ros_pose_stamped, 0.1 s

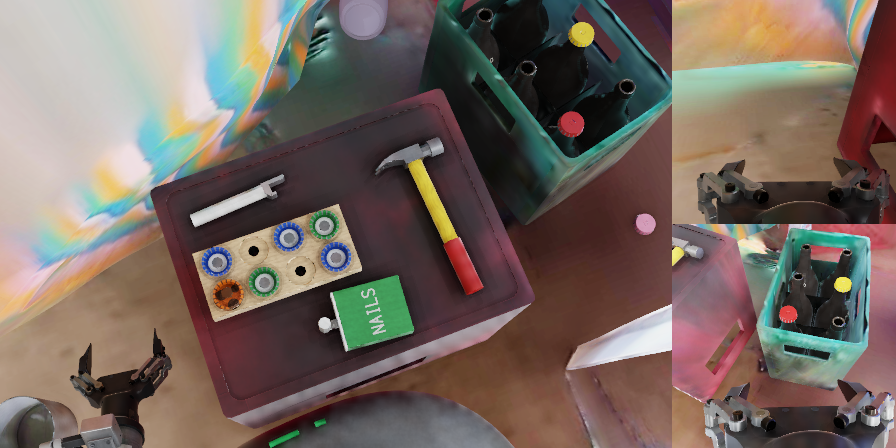R 291 -581 399, 50 29 -81, 47 -88 -2, 97. L 415 210 131, 80 -13 -58, -14 -99 3, 97. Camera 136 -25 1389, 25 -10 -96, -36 -93 0
right_pose: {position: {x: 0.2913, y: -0.5814, z: 0.3989}, orientation: {x: -0.925, y: -0.229, z: -0.293, w: 0.083}}
right_gripper: {position: 0.0966}
left_pose: {position: {x: 0.4150, y: 0.2104, z: 0.1308}, orientation: {x: 0.887, y: -0.055, z: 0.456, w: 0.047}}
left_gripper: {position: 0.0966}

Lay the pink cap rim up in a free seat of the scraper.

right_pose: {position: {x: 0.2923, y: -0.5839, z: 0.3868}, orientation: {x: -0.925, y: -0.243, z: -0.281, w: 0.078}}
right_gripper: {position: 0.0569}
